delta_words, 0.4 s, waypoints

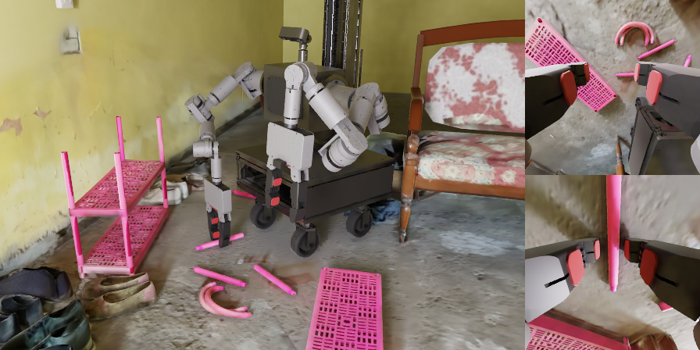R -201 1025 1916, 0 100 0, 54 -1 -84, 65. L 72 640 1411, -6 100 2, -55 -5 83, 106. Camera 1042, 0 34 94, 100 0 0

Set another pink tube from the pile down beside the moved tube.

R down 5 near 1 tipaway 0 close 45
